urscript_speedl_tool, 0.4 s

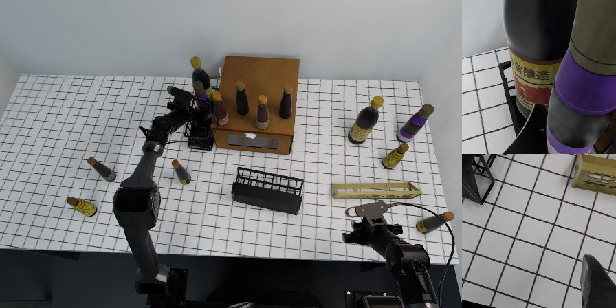R 275 851 182, -9 86 51, 99 1 16, 24. L -199 850 614, 37 52 77, 90 0 -43, 69. Camera 1029, -9 90 43, 100 10 0

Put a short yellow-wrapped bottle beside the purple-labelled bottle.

speedl(in_tool([0.000, 0.000, 0.000, 0.00, 0.00, 0.00]), a=5) # right
rq_move(194) # right
speedl(in_tool([-0.031, -0.036, -0.136, 0.17, -0.13, -0.30]), a=5) # left
rq_move(76) # left
